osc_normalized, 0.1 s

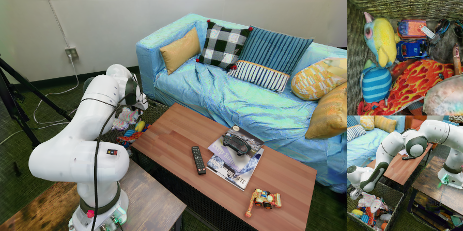R 531 457 377, 0 -1 -100, 15 -99 1, 41. Camera -38 -350 1382, 53 43 -73, 63 -78 0

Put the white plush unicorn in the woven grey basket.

[0.000, 0.000, 0.000, 0.004, -0.001, 0.002, 0.97]
